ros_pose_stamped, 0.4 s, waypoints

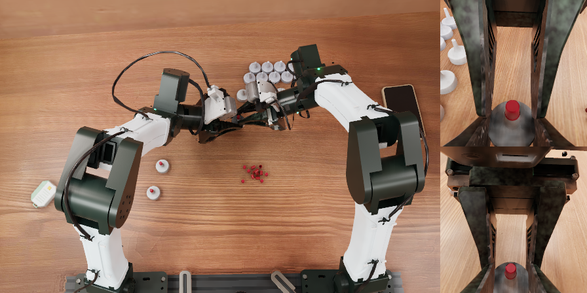R 377 -26 100, -10 90 -42, 99 11 -1, 27. L 375 -12 77, 9 -88 -46, -99 -12 3, 31. Camera 27 9 911, 32 2 -95, -1 -100 -3
right_pose: {position: {x: 0.3774, y: -0.0260, z: 0.1005}, orientation: {x: -0.564, y: -0.624, z: -0.357, w: 0.406}}
right_gripper: {position: 0.0272}
left_pose: {position: {x: 0.3747, y: -0.0117, z: 0.0775}, orientation: {x: 0.643, y: -0.562, z: 0.381, w: 0.355}}
left_gripper: {position: 0.0312}

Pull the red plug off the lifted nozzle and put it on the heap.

right_pose: {position: {x: 0.3759, y: -0.0188, z: 0.1142}, orientation: {x: -0.562, y: -0.627, z: -0.360, w: 0.402}}
right_gripper: {position: 0.0000}
left_gripper: {position: 0.0203}
